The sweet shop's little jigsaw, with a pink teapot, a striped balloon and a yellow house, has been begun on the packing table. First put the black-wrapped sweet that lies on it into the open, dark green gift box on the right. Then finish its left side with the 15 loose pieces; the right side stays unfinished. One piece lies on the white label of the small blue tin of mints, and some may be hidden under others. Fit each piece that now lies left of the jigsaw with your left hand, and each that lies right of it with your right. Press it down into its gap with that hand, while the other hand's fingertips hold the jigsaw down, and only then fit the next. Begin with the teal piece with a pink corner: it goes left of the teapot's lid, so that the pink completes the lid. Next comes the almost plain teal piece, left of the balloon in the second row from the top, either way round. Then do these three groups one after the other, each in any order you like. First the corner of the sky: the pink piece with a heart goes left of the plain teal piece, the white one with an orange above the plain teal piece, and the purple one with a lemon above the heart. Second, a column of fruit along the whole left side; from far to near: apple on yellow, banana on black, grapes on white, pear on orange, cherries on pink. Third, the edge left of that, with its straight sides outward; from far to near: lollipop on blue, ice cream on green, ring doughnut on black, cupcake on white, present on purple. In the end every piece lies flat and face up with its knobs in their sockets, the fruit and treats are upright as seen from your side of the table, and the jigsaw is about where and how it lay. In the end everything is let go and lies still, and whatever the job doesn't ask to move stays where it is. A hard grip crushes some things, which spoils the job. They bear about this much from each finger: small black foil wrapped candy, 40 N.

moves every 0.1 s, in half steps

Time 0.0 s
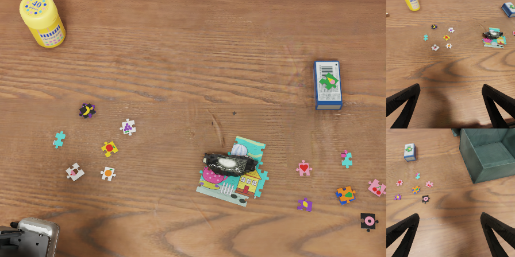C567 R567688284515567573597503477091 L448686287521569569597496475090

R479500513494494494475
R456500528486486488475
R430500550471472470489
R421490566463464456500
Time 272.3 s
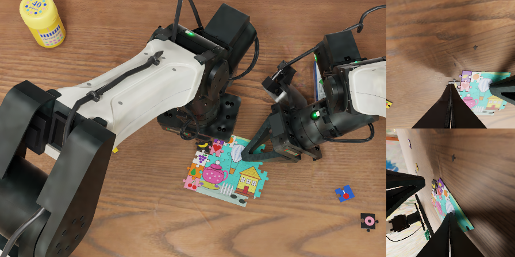C567 R507711329419557486556582507000 L492709336502600507595501469000

R531564478492502470500
R532564479491502472500
R532564479492502470500 L498506499
R531564478492502470500 L498510499497500501500
R531564478492502470500 L498514496
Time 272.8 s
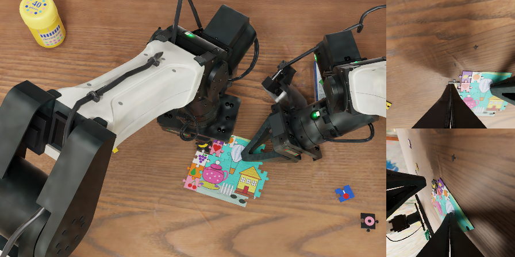C567 R507711329419557486556582507000 L492709336502600508595501469000

R531564478492502470500 L498518496495498504500
R531564478492502470500 L496522495494498503500
R532564479492502470500 L495526493493498505500
R532564479492502470500 L495530493493498505500
R532564479492502470500 L495534493492498507500
R531564478492502470500 L493534492492498507500
R531564478492502470500 L495532493493498505500
R532564479492502470500 L495530493493498505500
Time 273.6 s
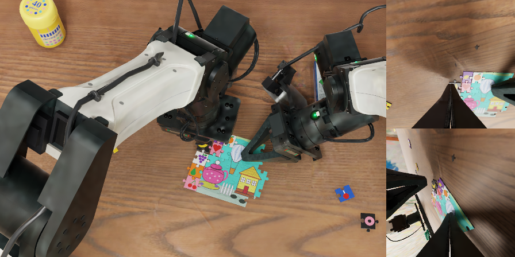C567 R507711329419557486556582507000 L492709336501600508595501469000

R532564479491502472500 L496530491493498505500
R532564479492502470500 L496530491493498505500
R531564478492502470500 L495530493493498505500
R531564478492502470500 L497524494494500503500
R531564478492502470500 L498514496
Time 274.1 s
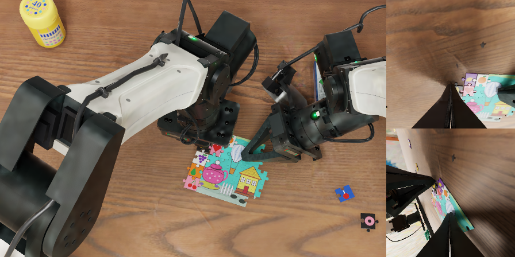C567 R507711329419557486556582507000 L491712335499600505595502469000

R531564478492502470500 L501506498
R531564478492502470500 L501504498
R532564479492502470500 L501506498
R532564479492502470500 L501504498
R532564479492502470500 L501504498
R531564478492502470500 L501504498
R531564478492502470500 L501504498
R532564479492502470500 L501504498
R532564479492502470500 L500504500
R531564478492502470500 L504502493495500497500
R531564478492502470500 L508500486491500495500
R532564479492502470500 L512496484491500492500
R532564479492502470500 L514492483490500490500
R532564479492502470500 L515488486493500489500
R531564478492502470500 L513486489494500490500
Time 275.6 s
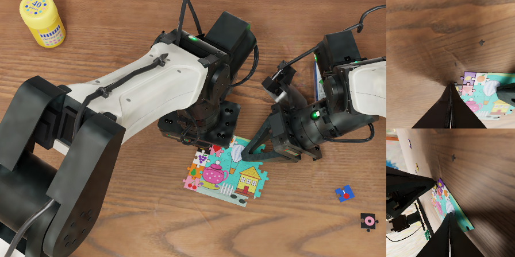C567 R507711329419557486556582507000 L492713334500600503595501469000

R531564478492502470500 L512484491496500491500
R531564478492502470500 L514480492496500491500
R532564479492502470500 L513478493499500490500
R532564479492502470500 L512476495499500490500
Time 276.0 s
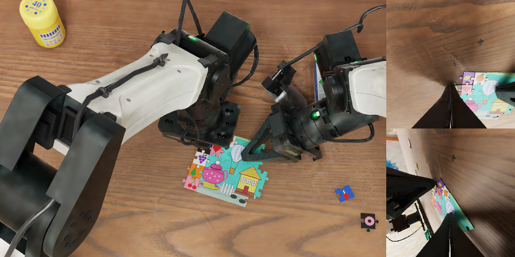C567 R507711329419557486556582507000 L492713334501600503595500469000

R532564479492502470500 L512474495499500490500
R531564478491502472500 L514470496500500491500
R531564478492502470500 L513466498501500489500
R531564478492502470500 L513462501502500488500
R531564478492502470500 L507464495502500492500
R532564479492502470500 L503464490501500494500
R532564479492502470500 L502464492
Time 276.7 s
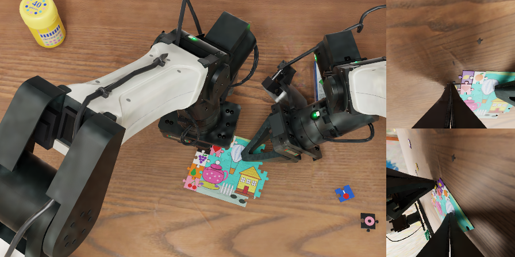C567 R507711329419557486556582507000 L492713334501600502595500469000

R531564478492502470500 L502464492503500495500
R531564478492502470500 L505464496504500493500
R532564479492502470500 L505464496504500493500
R532564479492502470500 L505464496504500493500
R531564478492502470500 L505464496504500493500
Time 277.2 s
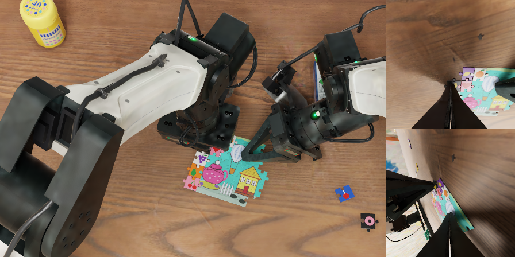C567 R507711329419557486556582507000 L492712333501600501595499469000

R531564478492502470500 L507468499504500493500
R532564479492502470500 L505476503503500495500
R532564479492502470500 L502488501
R531564478492502470500
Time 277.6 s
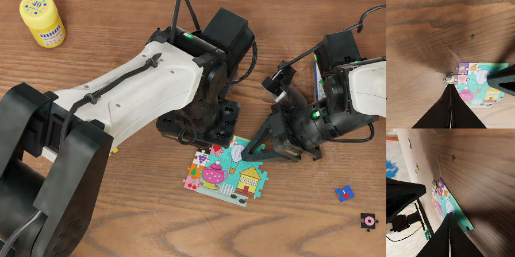C567 R507711329419557486556582507000 L492708333504600502595497468000

R531562478492502470500
R532564479492502470500
R532564479492502470500
R532564479492502470500 L501498503
R531564478492502470500 L501498503
R531564478492502470500 L501498503
R532564479492502470500
R532564479492502470500
R531564478492502470500
R531564478492502470500
R531564478492502470500
R532564479492502470500
R532564479492502470500
R532564479492502470500
R531564478492502470500
R531564478492502470500 L508506507505500496500
R532564479492502470500 L512514511507500492500
R532564479492502470500 L509522505503500495500
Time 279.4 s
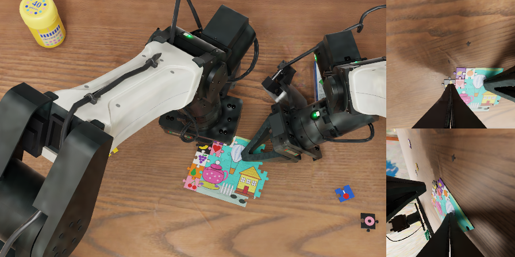C567 R507711329419557486556582507000 L494708335507600506595496468000

R531564478492502470500 L497530489495500502500
R531564478492502470500 L492534482491500504500
R532564479492502470500 L492538482491500504500
R532564479492502470500 L490540481490500506500
R532564479492502470500 L488544480490500506500
R531564478492502470500 L488544480490500506500
R531564478492502470500 L488544480490500506500
